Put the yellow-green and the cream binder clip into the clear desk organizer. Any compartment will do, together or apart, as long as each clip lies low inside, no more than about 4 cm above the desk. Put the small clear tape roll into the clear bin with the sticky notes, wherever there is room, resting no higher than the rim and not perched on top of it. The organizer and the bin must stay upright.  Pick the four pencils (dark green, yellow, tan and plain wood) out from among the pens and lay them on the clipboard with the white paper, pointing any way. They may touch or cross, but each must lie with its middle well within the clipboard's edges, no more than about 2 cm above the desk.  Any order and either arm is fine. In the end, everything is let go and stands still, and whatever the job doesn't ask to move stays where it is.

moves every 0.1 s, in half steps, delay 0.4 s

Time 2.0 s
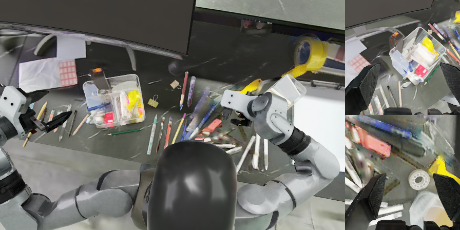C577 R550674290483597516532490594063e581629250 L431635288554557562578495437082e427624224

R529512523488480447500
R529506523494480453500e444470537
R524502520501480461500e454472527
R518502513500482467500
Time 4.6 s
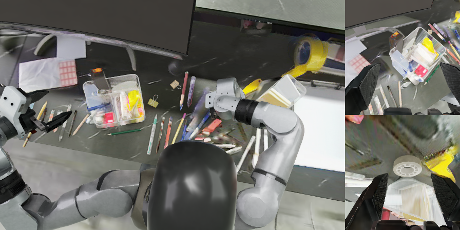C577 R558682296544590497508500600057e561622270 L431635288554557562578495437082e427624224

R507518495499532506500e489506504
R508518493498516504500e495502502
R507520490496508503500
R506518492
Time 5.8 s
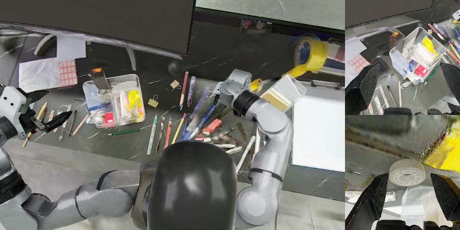C577 R562688296533593481549500587057e558627271 L431635288554557562578495437082e427624224

R500504496
R500502496
hold
hold
hold
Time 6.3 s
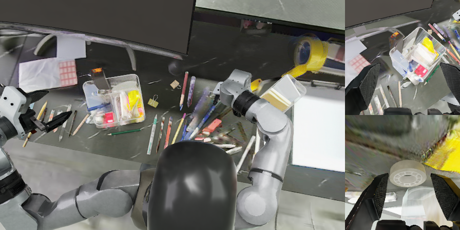C577 R562689295532593481550501587057e558627271 L431635288554557562578495437082e427624224

hold
R500500500500500500460
R500500500500500500460
R500500500500500500460
R500500500500500500460
R500500500500500500460
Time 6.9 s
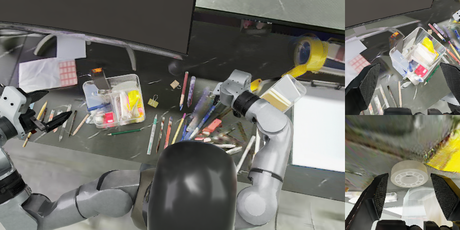C577 R562689295532593480550501587051e558627271 L431635288554557562578495437082e427624224

R494500495
R486500489
R467496477500496500490
R449492468501492503490
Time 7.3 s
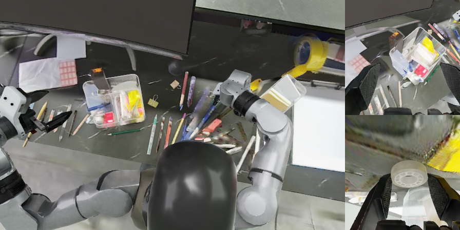C577 R562689295532593480550501587045e558627271 L431635288554557562578495437082e427624224

R461458499502472505490
R480426532502454510490
R501412554499446511490
R508422548495448511490
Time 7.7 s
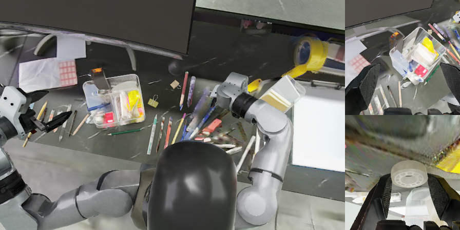C577 R559689292533592480549501587045e558626271 L431635288554557562578495437082e427624224

R514430545497452512490
R518432542499454515490
R521444521502454523490e539456466
R522454506503452530490e550462456
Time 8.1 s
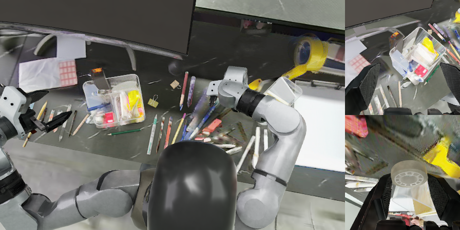C577 R556676297531594489526503596045e560616270 L431635288554557562578495437082e427624224

R526474475498450532490
R528490456497446530490
R538492454501444516490
R541494457502442505490
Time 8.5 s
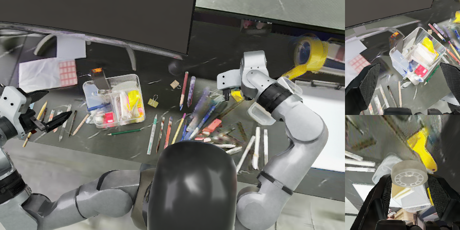C577 R561665303523597497501503600045e566608265 L431635288554557562578495437082e427624224

R536502471504442497490
R534512476503448495490
R522520486504456497490
R515526492503462499490
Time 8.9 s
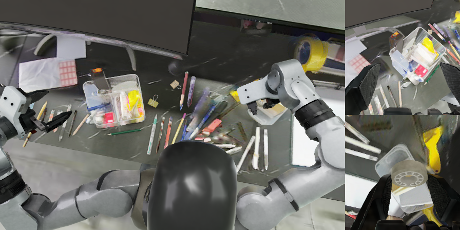C577 R569662296509600500473502596045e577605253 L431635288554557562578495437082e427624224

R505528498500474500490
R504524500500482500490
R501514503500492500490
R500506504
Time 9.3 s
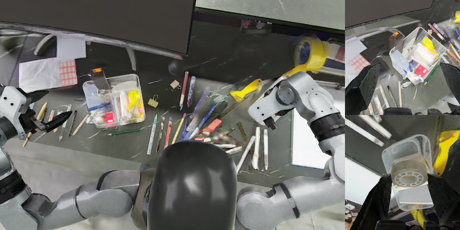C577 R575664291510599504449501586045e581606247 L431635288554557562578495437082e427624224

R500500504
hold
hold
hold
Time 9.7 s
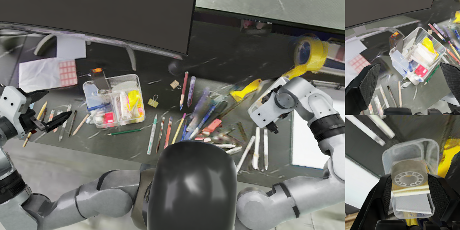C577 R576668290509600504439502579045e582607247 L431635288554557562578495437082e427624224

hold
R498500504
R498500504
hold
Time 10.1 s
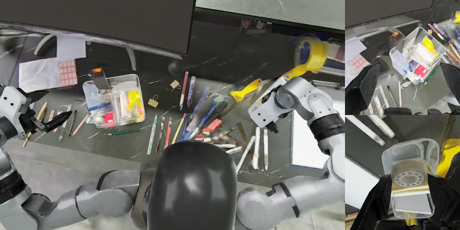C577 R576668291509600504439502579045e582608247 L431635288554557562578495437082e427624224

hold
hold
hold
R496504494500488500490
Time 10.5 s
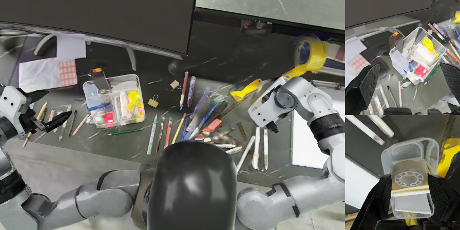C577 R576668291509600505439502579045e582608247 L431635288554557562578495437082e427624224

R493508488500478500490
R494520488499482502490
R498530495499492502490
R503540499
R506544501
R508546502
R507544503
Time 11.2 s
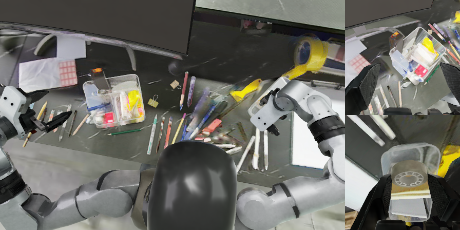C577 R575670290507600506432501573045e582608247 L431635288554557562578495437082e427624224

R508538502
R507534499
R509524500
R506520501
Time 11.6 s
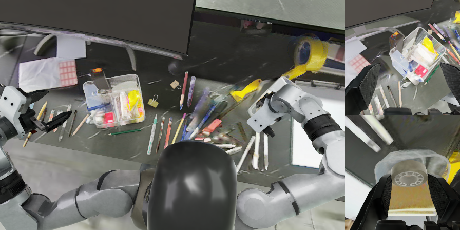C577 R575678290506600506431500573045e582611249 L431635288554557562578495437082e427624224

R507510499
R505506498
R504502495
R504502495
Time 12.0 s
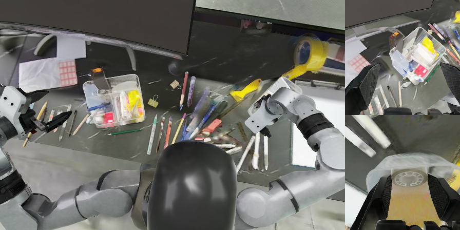C577 R575683291506600506431500573045e581614250 L431635288554557562578495437082e427624224

R504502495
R504502495
R502502496
hold
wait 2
